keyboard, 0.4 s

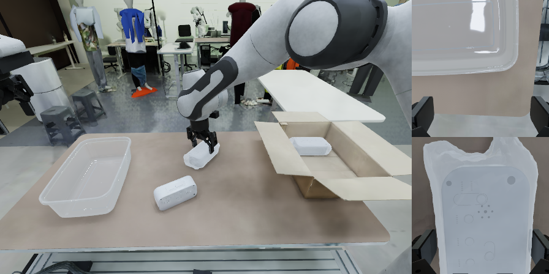R -16 511 666, 10 99 -7, 80 -12 -59, 80. L -470 232 417, 0 100 2, 5 2 -100, 85. Camera 556, 0 56 83, 100 1 0

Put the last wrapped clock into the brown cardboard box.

R> d3 r39 x40
